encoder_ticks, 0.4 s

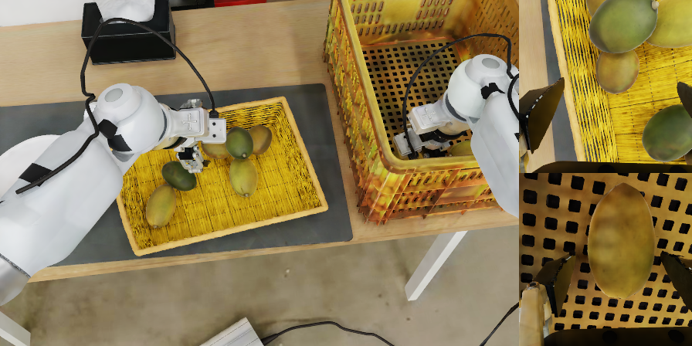R joints 34 55 -90 38 28 16 -71, 666 -382 38, 11 14 -98, 97 20 13, 74. L joints -31 -67 64 -60 -21 22 54, 720 27 126, 38 -32 -87, -90 9 -43, 89. Camera 170 -6 1003, 47 -6 -88, -12 -99 0
2437,2671,1020,2478,2362,2228,1245,74,1697,1288,2777,1360,1807,2294,2667,89

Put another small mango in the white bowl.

2481,2649,1023,2507,2368,2205,1233,74,1724,1260,2782,1411,1813,2264,2649,89
